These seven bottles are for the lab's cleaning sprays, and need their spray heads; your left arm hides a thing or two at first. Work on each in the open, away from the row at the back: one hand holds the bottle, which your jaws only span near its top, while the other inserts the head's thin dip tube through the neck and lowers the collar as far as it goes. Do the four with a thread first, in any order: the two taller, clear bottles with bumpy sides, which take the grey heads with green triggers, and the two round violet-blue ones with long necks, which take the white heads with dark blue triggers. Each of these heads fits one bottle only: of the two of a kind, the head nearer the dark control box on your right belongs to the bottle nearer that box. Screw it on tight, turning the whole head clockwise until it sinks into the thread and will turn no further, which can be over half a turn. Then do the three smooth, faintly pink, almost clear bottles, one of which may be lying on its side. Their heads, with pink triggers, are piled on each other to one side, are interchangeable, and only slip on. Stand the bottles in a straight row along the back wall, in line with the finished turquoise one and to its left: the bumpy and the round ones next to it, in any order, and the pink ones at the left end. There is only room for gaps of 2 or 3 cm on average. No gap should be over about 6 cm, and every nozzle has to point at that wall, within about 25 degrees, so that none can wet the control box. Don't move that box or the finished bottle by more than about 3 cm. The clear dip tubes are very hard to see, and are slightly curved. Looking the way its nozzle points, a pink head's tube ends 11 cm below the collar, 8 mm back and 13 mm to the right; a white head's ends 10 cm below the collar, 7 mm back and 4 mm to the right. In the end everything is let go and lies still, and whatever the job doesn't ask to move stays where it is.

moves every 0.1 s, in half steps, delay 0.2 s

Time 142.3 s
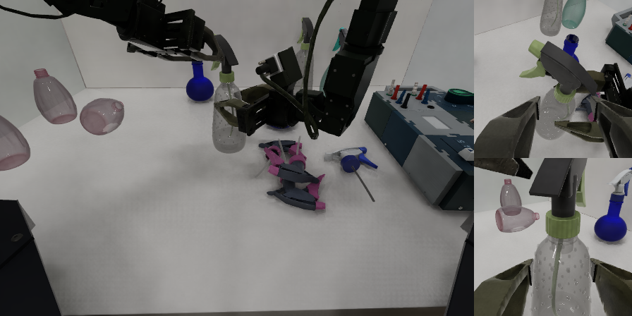C537 R499553367424512564564498577055 L494533360558554561579481442049

L504474508469470504500
L508474506468470503500
L506474505468470503500
L506474505469472504500
L506474505470470503500
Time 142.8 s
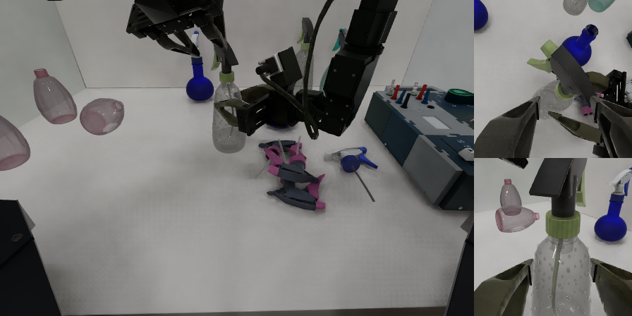C537 R499553367424512564564498577055 L494529361539574555592473470049

L506480505469470504500
L508482506468470506500
L510484507468472506495
L510484507468472506495
L511488506468472506500
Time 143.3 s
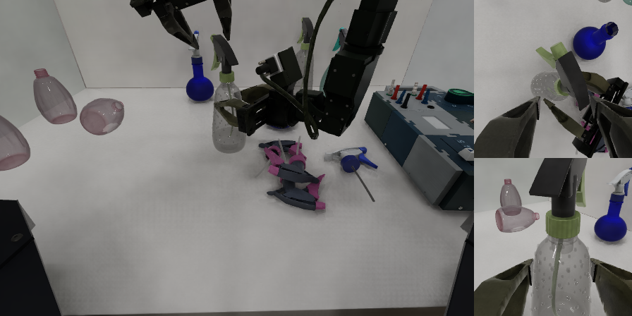C537 R499553367424512564564498577055 L496526361524588541597474498047

L510486507468470509500
L511488508468470509500
L510488507468472509500
L510486507468472509500
L507484510470470510500
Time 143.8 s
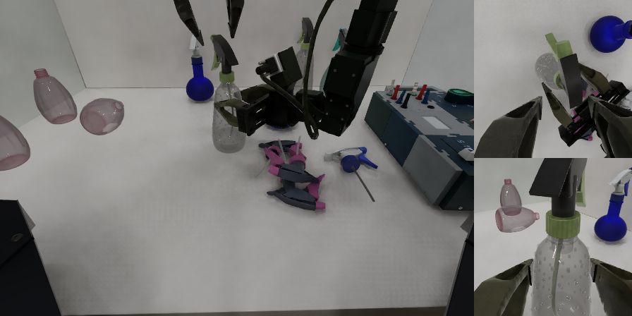C537 R499553367424512564564498577055 L498525361511597523596483522045

L503486512472472511500
L503486512473474510500
L502486511481482506500
L499486512488486503500
L497488510494490501500
